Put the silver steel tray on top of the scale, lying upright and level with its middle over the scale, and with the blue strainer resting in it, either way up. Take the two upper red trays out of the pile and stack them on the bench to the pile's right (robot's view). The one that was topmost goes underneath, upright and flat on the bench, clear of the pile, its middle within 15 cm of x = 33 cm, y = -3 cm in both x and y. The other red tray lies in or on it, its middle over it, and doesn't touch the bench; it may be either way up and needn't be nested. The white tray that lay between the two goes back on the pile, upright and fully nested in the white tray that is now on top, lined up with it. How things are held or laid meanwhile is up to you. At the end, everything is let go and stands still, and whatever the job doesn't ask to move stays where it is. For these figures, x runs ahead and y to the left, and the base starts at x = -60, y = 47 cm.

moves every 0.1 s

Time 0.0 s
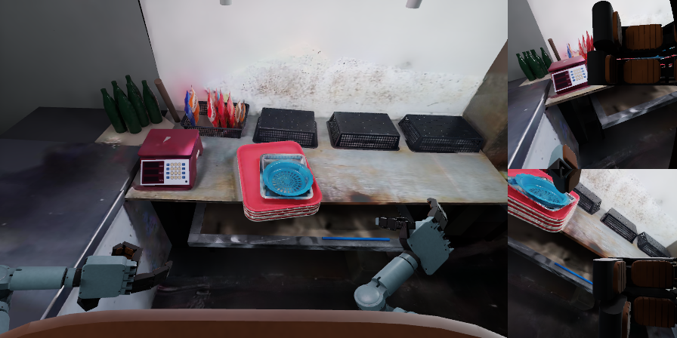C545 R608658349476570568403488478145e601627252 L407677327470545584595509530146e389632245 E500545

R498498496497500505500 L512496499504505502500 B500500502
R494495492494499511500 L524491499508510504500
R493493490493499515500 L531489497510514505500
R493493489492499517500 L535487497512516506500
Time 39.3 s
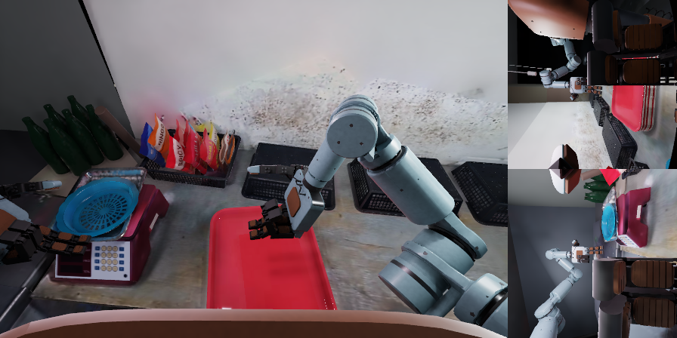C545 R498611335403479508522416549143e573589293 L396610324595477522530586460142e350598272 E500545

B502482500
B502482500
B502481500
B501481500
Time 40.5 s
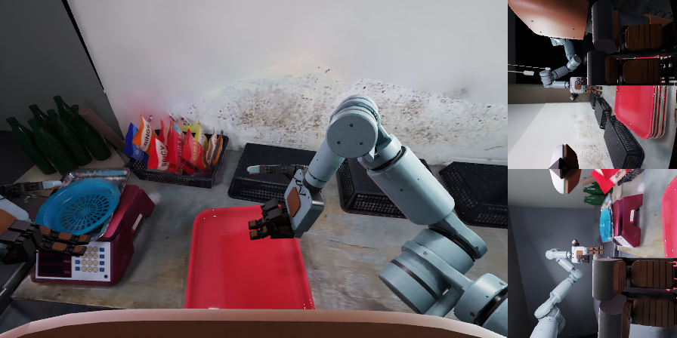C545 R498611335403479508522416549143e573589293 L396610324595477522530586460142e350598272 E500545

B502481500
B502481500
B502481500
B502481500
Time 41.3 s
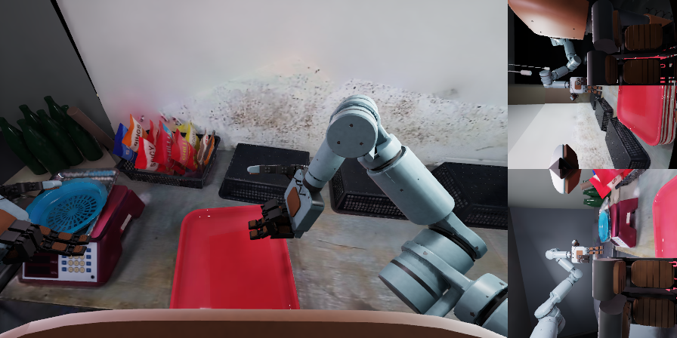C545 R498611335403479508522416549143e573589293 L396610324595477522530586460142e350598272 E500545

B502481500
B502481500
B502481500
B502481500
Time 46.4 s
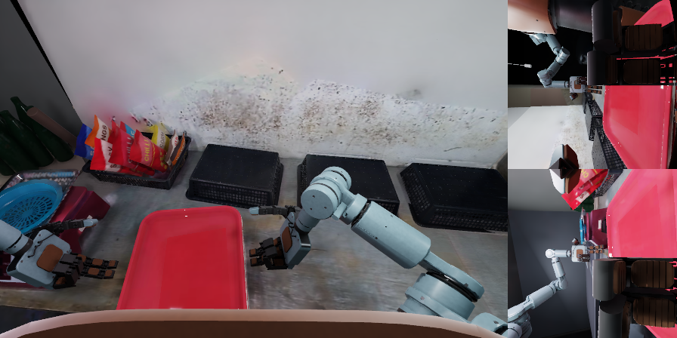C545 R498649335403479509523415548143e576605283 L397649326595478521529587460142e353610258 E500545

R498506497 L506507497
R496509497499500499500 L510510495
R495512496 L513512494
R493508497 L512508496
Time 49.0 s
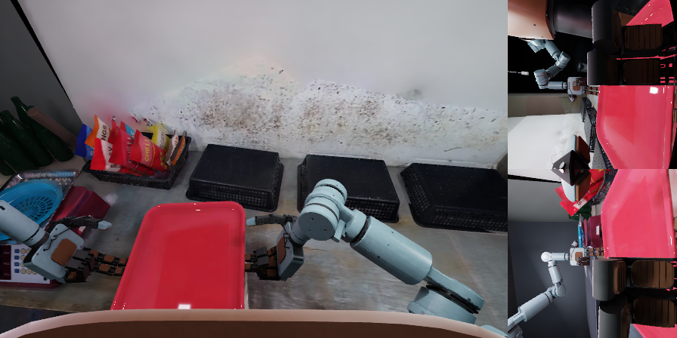C545 R495650329404481521527415546121e577609279 L404650329597479511524587457125e357609265 E500545

R499502490500505500500e508508495 L502501510500505500500
R500505493500503500500 L501503507500503500500
R500507496 L501506504
R500509498 L500509501
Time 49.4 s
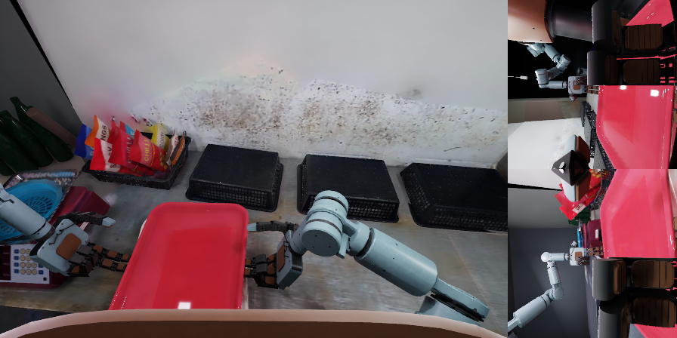C545 R495653327405481525529415545121e579611277 L404652332597479506522587457125e359608269 E500545

R500505499 L500506500
hold
hold
hold
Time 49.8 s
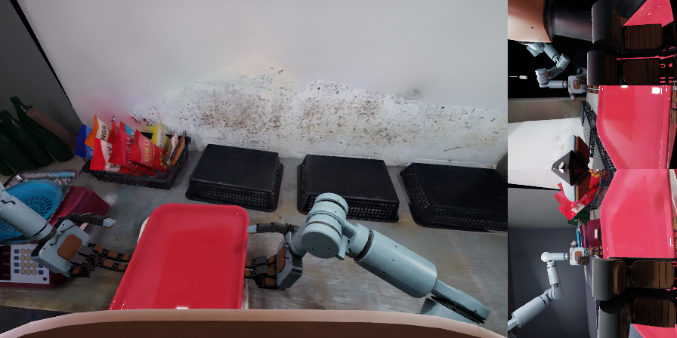C545 R495654326405481525529416545121e580612277 L404653332597479507522587457124e359609269 E500545

R503499500501500500529 L496499500500501499527
R508499499501500500529 L492499500500501500527
R511499499500500500509 L489499501500499500507
R512498500 L489497501
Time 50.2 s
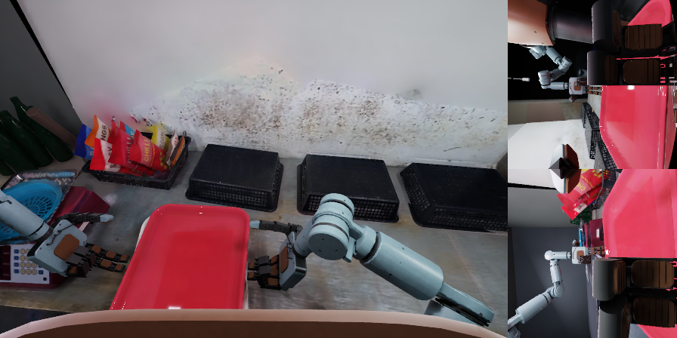C545 R497652326405479525530415544144e582613276 L402652331597477505523587456141e358608269 E500545

R506498500 L493498501
L498500500
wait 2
R502500501 L502503501
R503500502 L504507502
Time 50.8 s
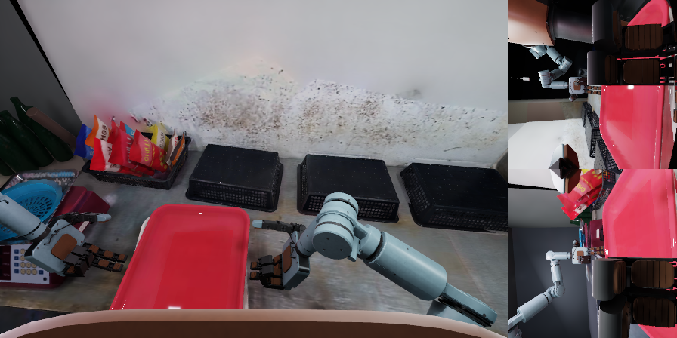C545 R499652326405479525530416544144e582613276 L401653332597477506523587456141e358608269 E500545

R497502502 L507506501
R491503501 L510504499
R490502501 L510503499
R491501501 L510501499
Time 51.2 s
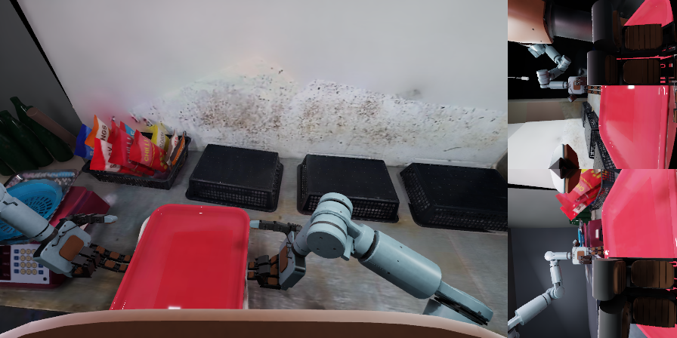C545 R496653326405480525530416545144e581612277 L405654332597477506523587457141e360609269 E500545

R492500501 L509500499
R492500500 L508501499
R495500500 L504501500
hold
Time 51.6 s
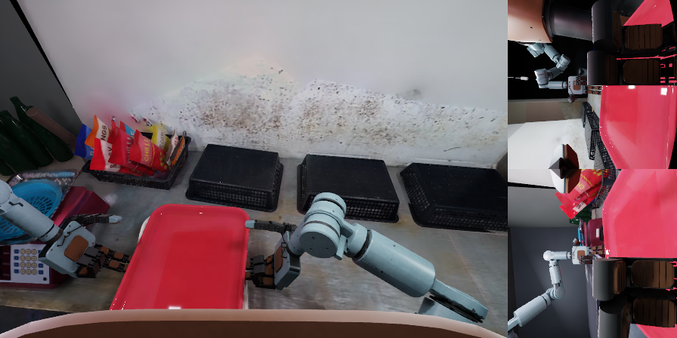C545 R494653327405480525530416545145e579611277 L407654332597477506523587457141e361610269 E500545

hold
hold
R500493500500500500478 L500493499500500500479
R500486500500500500478 L500486499500500500479
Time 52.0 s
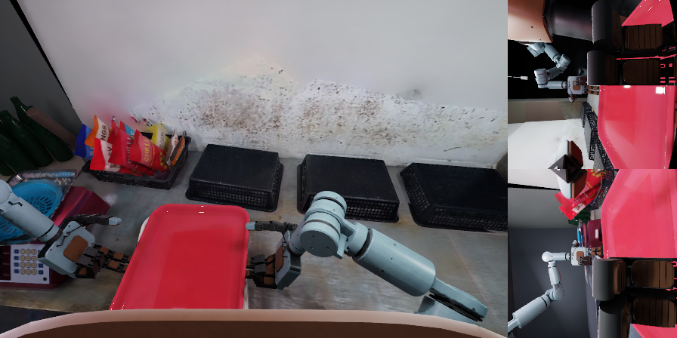C545 R494652327405481526529415545127e578611278 L407653331597478506523587456129e361610269 E500545

R500484500 L500484500
R499483500 L500484501
R499490500 L500491501
R499498500 L500498500
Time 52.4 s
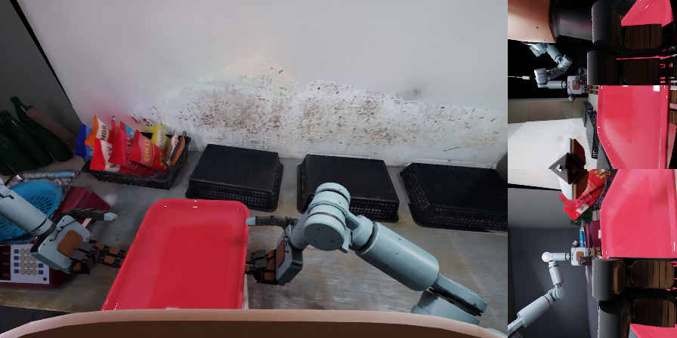C545 R494647327405481526529415545126e579610279 L407648332597478506523587457125e360608270 E500545

hold
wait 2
R505499499 L507500499
R511499499 L513500499
R526500500500499500500 L527500497
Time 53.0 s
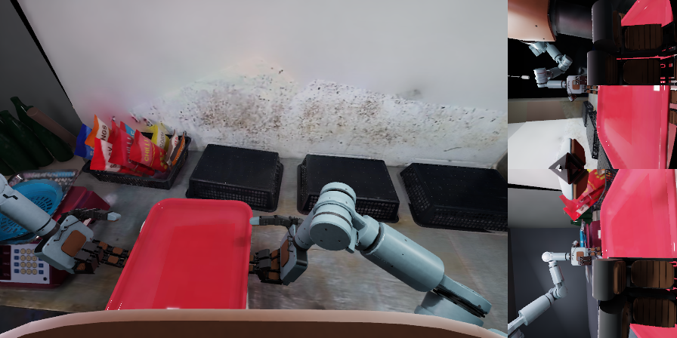C545 R499646327405481525529415544126e582611278 L411648332597478507523587457125e362609270 E500545

R539500500 L540500495500499500500
R551500500500499501500 L553499493
R560500499500498501500 L561499491500499500500
R564501500500498500500 L565499491
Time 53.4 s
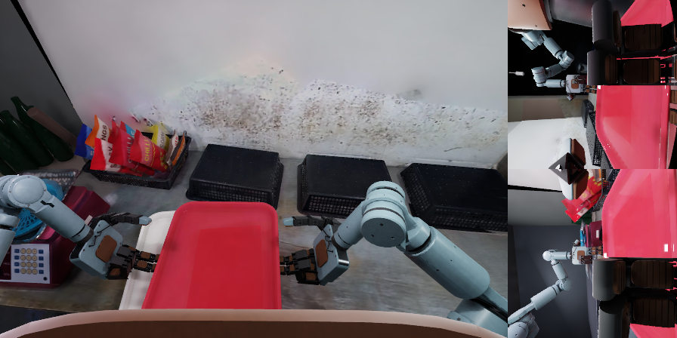C545 R522646326404480521528415546126e599615275 L434648328597479510523587457125e373615271 E500545

R565501501 L566499491500499499500
R565501501500499500500 L566498491
R564500500 L566498491501499499500
R565500500500499499500e535499485 L566498491
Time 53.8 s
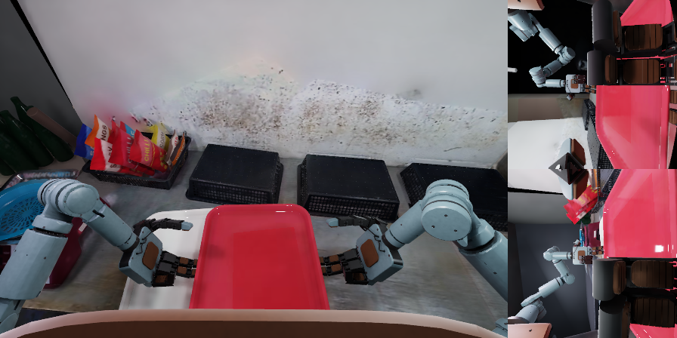C545 R550646325404480518526415546125e618616270 L462649325597479514525587458124e391619273 E500545

R565501500500498499500e532497486 L566498491500499499500
R564500500 L566498491
R564500500499499500500 L566498491500499499500
R564501500 L566498491
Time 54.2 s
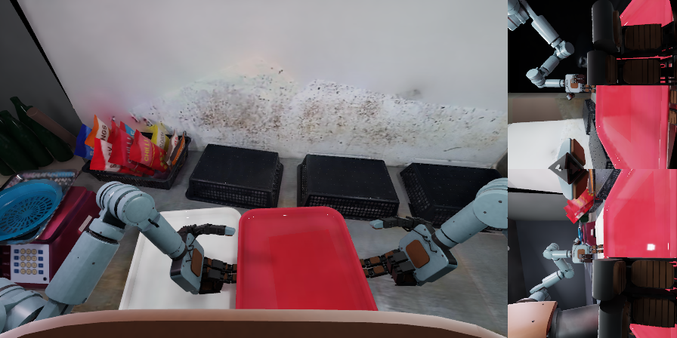C545 R578646323403481515524416548125e632612264 L490649321596479517526587458125e411619273 E500545

R564500501500500500500 L567497490501499499500
R563500501500499500500 L564497491
R561500500 L562497490500499499500
R551504500500500500500 L553502492
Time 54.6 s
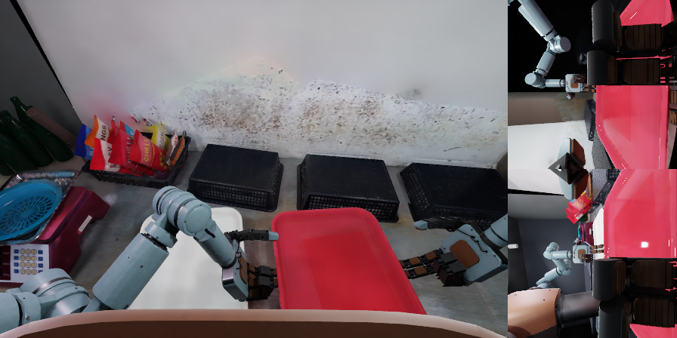C545 R604646322403480512523416549126e642606260 L516650318596479519528587460125e430613272 E500545

R542509501 L544507493
R530521501500500500500 L531520495499500500500
R520532500 L522530496
R509538500 L511537497
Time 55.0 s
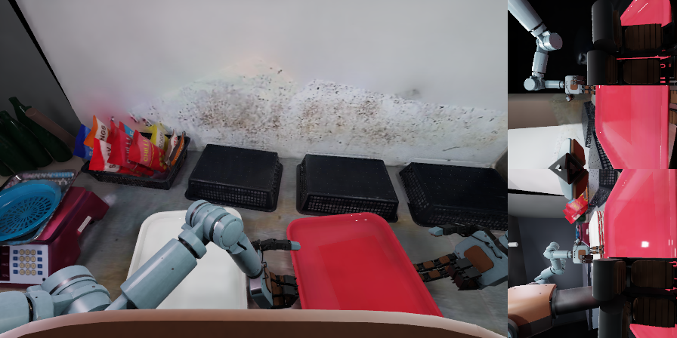C545 R616656323403480511523415548126e644605260 L529660316596478519528587460125e439608271 E500545

R502541500e486511504 L503540498e498500502
R499536499e486510506 L500536498e498499504
R497530500 L499529500
R499521500 L500520500
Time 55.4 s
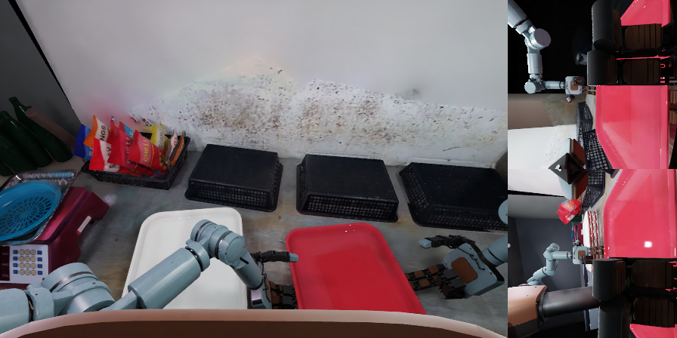C545 R617671323403480511523415548125e639609261 L529674315596479519528587459125e440607271 E500545

R499514499 L500513500
R499506500 L500506500
hold
hold
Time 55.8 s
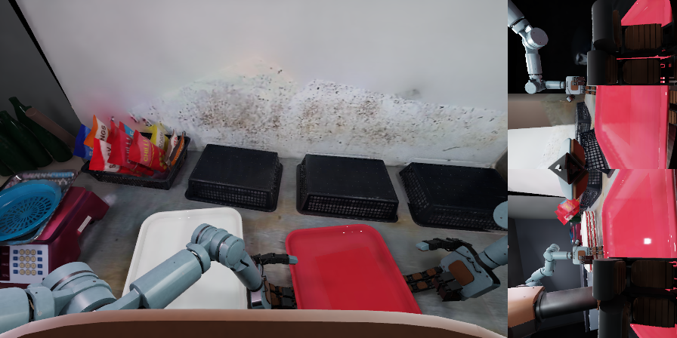C545 R617674323403480512523415548125e638609262 L529677315596479519528587459124e440606272 E500545

hold
hold
R499500500500500500523 L501500500501499500522
R500501500500500500523 L501500500500499500522
R500500500500500500507 L500500499500500500507
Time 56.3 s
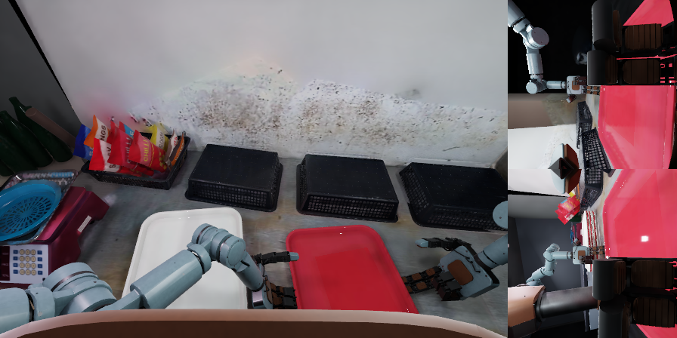C545 R616673323403480511523415548145e638609262 L530676316595478520529587460140e441606272 E500545

hold
hold
hold
R505501500 L495500500
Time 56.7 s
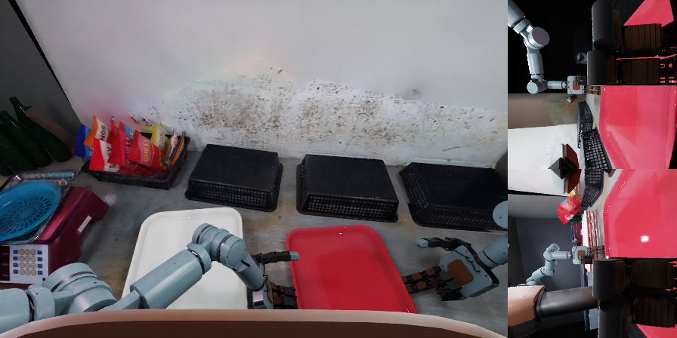C545 R616673323403480511523415548145e638609262 L529675316595477520529587460141e440607271 E500545

R510500501 L490500499
R510497501 L490498499
R509494501 L491495499
R506482501 L494483500
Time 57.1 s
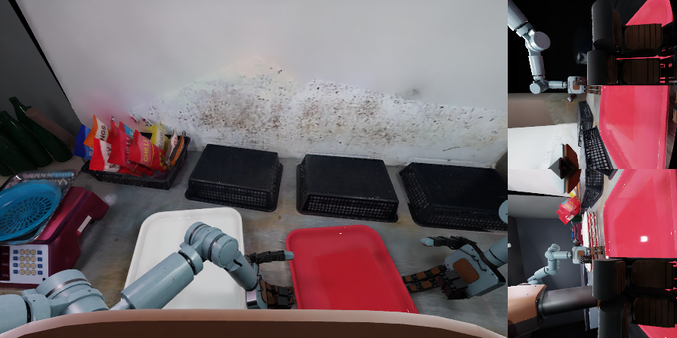C545 R620671323403480511523416548145e639607263 L525673315595478520529587460141e436611270 E500545

R503472501 L497473500
R503462500 L498462500
R503454500 L497453500
R497458501 L491457501e489498511
